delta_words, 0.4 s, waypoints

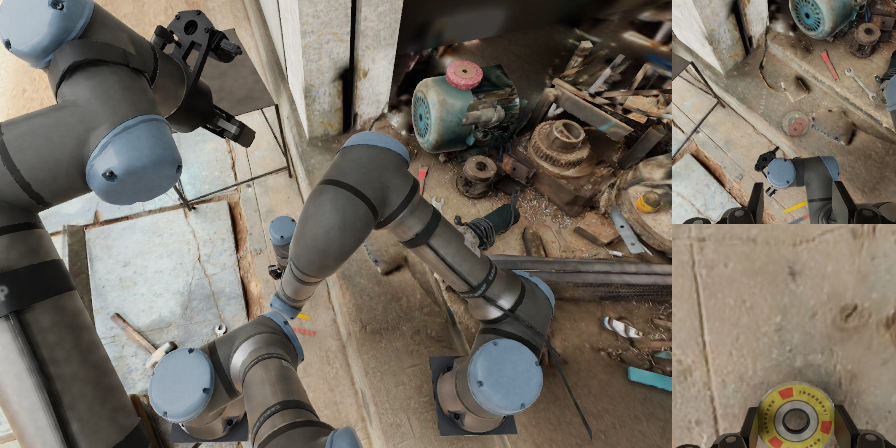R -135 1200 513, 1 100 0, 98 -1 19, 55. L -158 471 446, 28 87 41, 83 -1 -55, 51. Camera 1051, 0 86 51, 100 0 0

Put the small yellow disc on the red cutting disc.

R right 29 up 133 away 60 cw 1 close 9 L right 1 tipaway 0 close 1
